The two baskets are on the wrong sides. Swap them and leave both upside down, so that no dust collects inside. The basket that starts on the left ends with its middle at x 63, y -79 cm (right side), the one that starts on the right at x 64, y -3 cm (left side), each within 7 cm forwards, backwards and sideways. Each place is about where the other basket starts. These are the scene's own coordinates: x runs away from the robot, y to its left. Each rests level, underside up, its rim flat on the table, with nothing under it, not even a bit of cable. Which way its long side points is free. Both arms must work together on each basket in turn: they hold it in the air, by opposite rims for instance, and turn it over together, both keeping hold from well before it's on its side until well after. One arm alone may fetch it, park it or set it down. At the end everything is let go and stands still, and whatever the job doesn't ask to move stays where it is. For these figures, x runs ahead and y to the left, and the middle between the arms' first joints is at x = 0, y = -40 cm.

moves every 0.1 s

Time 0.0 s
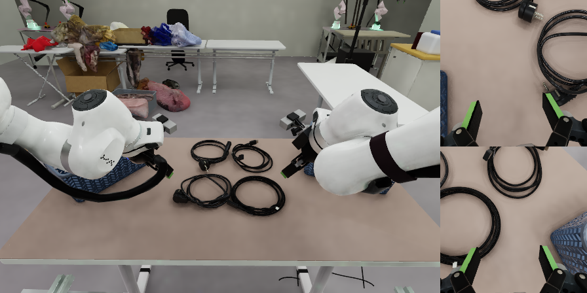C534 R553615396481585550577481561087e602506272 L449621399522587544581509443088e397508280

R500493500 L500494500
R501487500 L500487500
R505475500499499499500 L498475500
R508468500498498498500 L496469500499500501500
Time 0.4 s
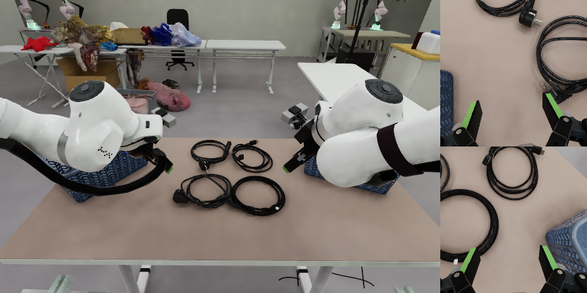C534 R554609396481585549576481562087e604507268 L449614399521587544581509443088e396508276

R517461502494493493500 L489462501495500504500
R526460503490489489500 L485457502492500507500
R540462506488488487500 L474454505490500510500
R546467507488488487500 L467456505488500512500
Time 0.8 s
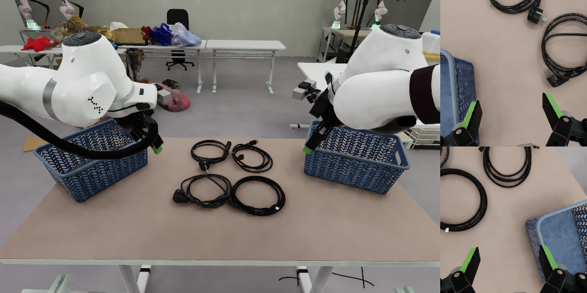C534 R567593398489593535562479576087e608507264 L441597400512593534580511441088e393509270

R551479507488488488500 L457467508487500512500
R553484510489488488500 L453473511487500512500
R553491511490489489500 L452486511488500512500
R551494509491491490500 L454491510489500511500
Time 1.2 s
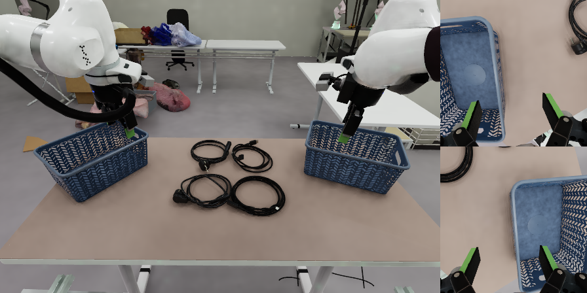C534 R587587401499598521547482587087e608507269 L423588403497598518578514439088e395508276

R542498507494493493500 L462496508492500508500
R535500507496495495500 L467499508494500505500
R523502504498497497500 L477501505497500502500
R518501503 L484501504
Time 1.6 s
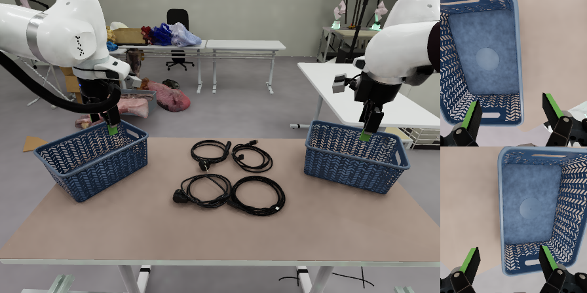C534 R603588403506599514539485591087e608506274 L408588406489599509577515438088e396508282

R508500502 L492500501
R503500501 L498500501
L501500500
hold
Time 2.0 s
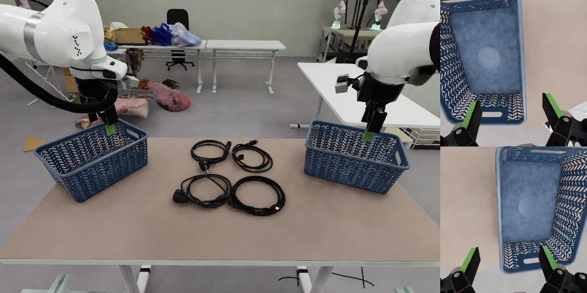C534 R604588403506599514538485591087e608506274 L407588406489599509577514438088e396508282

hold
hold
R499507501500500500462 L500507500500500501462
R499515500500500500462 L501514499500500501462
R497527499500501500465 L504525499500500500465
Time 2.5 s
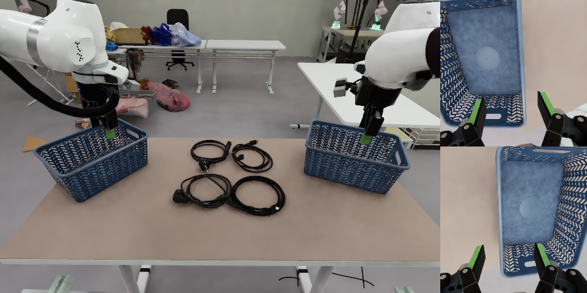C534 R604592403506599513538485591069e607506275 L408592406488599509577515438072e396508283

R497532498501502500475 L507531499501500500474
R497532498501501500485 L506532498501500500483
R497530498500500500495 L506529498501500500492
R499526499 L502524500
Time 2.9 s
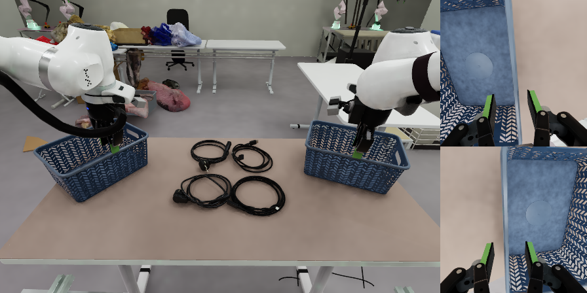C534 R603605402506599513539485591050e607506278 L410604405488599509577515438050e397508285

R500524501 L500523501
R500520501 L499520501
R500518500 L499518501
R500514500 L500514501
